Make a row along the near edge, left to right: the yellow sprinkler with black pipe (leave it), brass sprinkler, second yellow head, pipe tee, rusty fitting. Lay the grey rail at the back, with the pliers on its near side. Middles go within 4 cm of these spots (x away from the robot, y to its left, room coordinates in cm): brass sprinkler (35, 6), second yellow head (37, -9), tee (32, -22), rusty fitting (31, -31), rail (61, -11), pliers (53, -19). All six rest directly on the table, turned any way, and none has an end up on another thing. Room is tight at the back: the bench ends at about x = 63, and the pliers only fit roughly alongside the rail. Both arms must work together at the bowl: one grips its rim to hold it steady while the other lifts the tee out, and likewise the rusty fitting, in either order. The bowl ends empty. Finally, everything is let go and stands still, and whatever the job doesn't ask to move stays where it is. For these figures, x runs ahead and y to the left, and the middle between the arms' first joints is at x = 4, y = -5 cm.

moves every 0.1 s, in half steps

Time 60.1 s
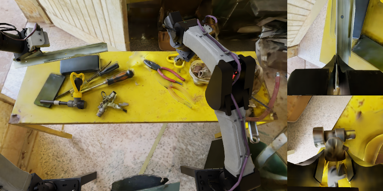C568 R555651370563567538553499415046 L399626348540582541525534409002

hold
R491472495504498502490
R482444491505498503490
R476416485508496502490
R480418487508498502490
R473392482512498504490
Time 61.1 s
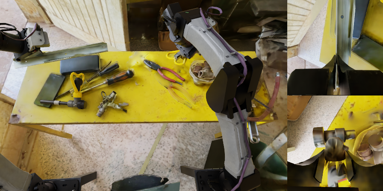C568 R551638365563568538554498416046 L399626348540582541525534409002

R449408447510482507490
R444422442508478506490
R430432444512470508490 L520508497499500502499
R423442444514466512490 L541516494495502504499
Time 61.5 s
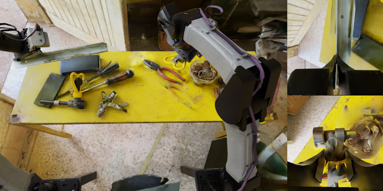C568 R546633354560568542561495421046 L399627347540582541524533409002

R422452437514464512490 L556522493493502505499
R436452463514472512490 L549506496495500504499
R432454465516472513490 L556492504503500504499
R432460461516472513490 L559484508505500503499
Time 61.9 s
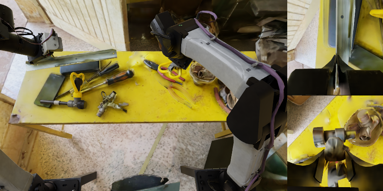C568 R538631345553569549571496430046 L408631347541584536521530407002

R428466438512468511490 L570480509506500505499
R436460454511472513490 L555478511507500504499
R432456458513472514490 L560478511507502504499
R433460454513472514490 L560480511507500504499
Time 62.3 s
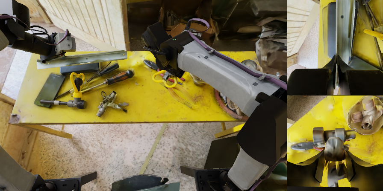C568 R531631337546569556579496439046 L419631348542584535517531406002

R431468437510468512490 L571480512509500505499
R440468451510472512490 L556480509507500504499
R437464452511472514490 L560482515508500502499
R439466448511472514490 L560484524510500503499
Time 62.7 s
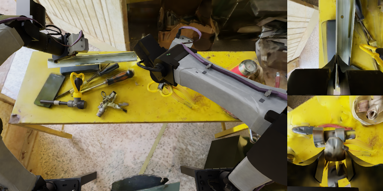C568 R524630329540569560586496448046 L430631348543584533513531406002

R431468433509468514490 L570486534510500503499
R437468447509472514490 L556488531509500505499
R439476453509472514490 L563488535510500503499
R444486455509472514490 L562498537507500504499
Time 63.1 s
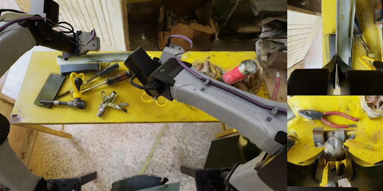C568 R517630320531569565591497460046 L440629350544583534509534406002

R442494447507468513490 L570504538507500504499
R440516460507474513490 L581512539507500504499
R447534481510484512490 L582514538505498503499
R458552499510494512490 L578514540505494503499
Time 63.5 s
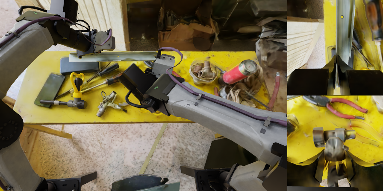C568 R511636314524569568595496470046 L454628352545583534505536407002

R466552505507498508490 L558510541507492504499
R475558510506498505490 L559514535504492505499
R480552512508498506490 L567520532501492507499
R486546515508498506490 L570522529499492506499
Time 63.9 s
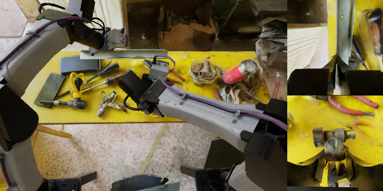C568 R509645315525570567595495470046 L463628356545582535504537407002

R486538515508498506490 L576532528497494505499
R484532514508498506490 L574538527497494505499
R485528512508498506490 L568542533501494507499
R489518508508498506490 L559556542504492506499
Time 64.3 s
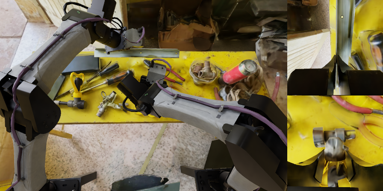C568 R507651316524569569595497470046 L478631360545582535502539408002

R493510505506498505490 L550568548507492504499
R498510499 L541572552508490502499
R496500498 L527576552508490502499
R496494498500498500490 L523568552511490501499
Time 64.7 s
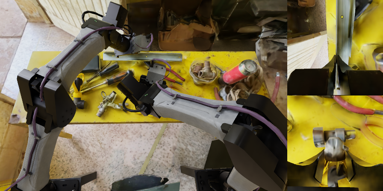C568 R507651317523568569595498470046 L484643364544583534502537407002

R496494498 L517544545512492499499
R495494497 L516542540511492501499
R494494499 L515552532508494502499
R494494499 L513556527507494504499
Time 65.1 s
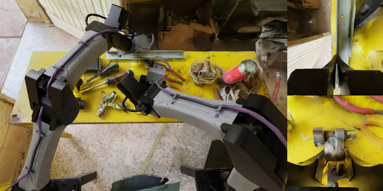C568 R507651317523568569595498470046 L486645368546581538504541409002

R494494499 L510554521504494505499
R494494499 L508542515504494505499
R496494500 L506526514504494505499
R496494500 L503518515505496503499
R497494501 L502514517506496501499
R496494500 L502508519506496501499
R497494501 L501502521507498499499
R497494501 L501496521507498499499
R497494501 L500494522508498497499
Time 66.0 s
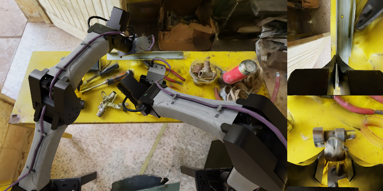C568 R507651317523568569595498470046 L486646368546580538504541409002

R496494500 L501494521508498497499
R496494500 L502498519507498499499
R497494501 L505498516507500499499
R497494501 L505498516507500499499
R497494501 L504498518507498499499
R497494501 L502498517507498499499
R497494501 L502498517507498499499
R497494501 L502498517507498499499
R497494501 L502498517507498499499
R497494501 L502498517507498499499
R497494501 L502498517507498499499
R497494501 L502498517507498499499
R497494501 L502498517507498499499
R499494502501500503517 L502498517507498499533
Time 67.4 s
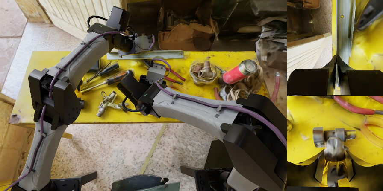C568 R507651317523568569595497470046 L486646369546580539504542410005

R497494501501500503517 L501498516505498498533
R497496501501500503516 L500504509502498501525
R500496500 L494524495494498504500
R500496500 L492538485490500506500
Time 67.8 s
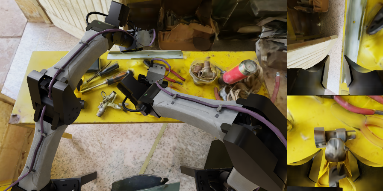C568 R507651317523568569595497470062 L488640373549575545506549413034

R500496500 L489546483487498507500
R500496500 L488548480487498507500
R491468491 L475540465481498511500
R485440481504500506500 L463532449477496515500
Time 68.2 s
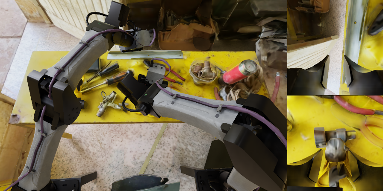C568 R507650317523568569596497470062 L488640373549574546506550413034

R478414473506498510500 L452522435472496519500
R482426475506498510500 L456514437473496518500
R493414465504500506500 L468456427479496514500
R507404456 L479406419486496511500
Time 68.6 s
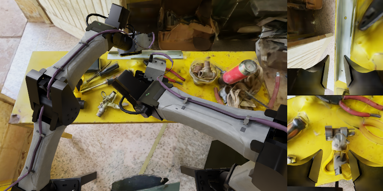C568 R503639315519567572596503473062 L486643369546579540504544410034

R538416457490500497500 L496400421488492501500
R566430464481496497500 L510412433489484490500
R590458470473494495500 L524448436486482484500
R575490478472494493500 L520490447484484487500
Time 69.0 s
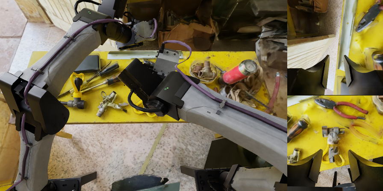C568 R511623311517570570596504473062 L488625363549575544512545411034

R576508483472490493500 L523502451482480486500
R576518483470486493500 L526494450486476484500
R588512487468484497500 L533478449488470480500
R565506491476488499500 L525470456494476486500
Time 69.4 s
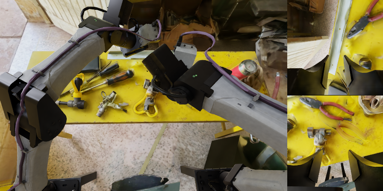C568 R524621312517576562597499475062 L493627358552573544524538410034

R557496494479484502500 L528462463495474484500
R555496494479482502500 L525470461493472483500
R567488501478482504500 L527480456489470481500
R554490501482486504500 L520486461491476486500
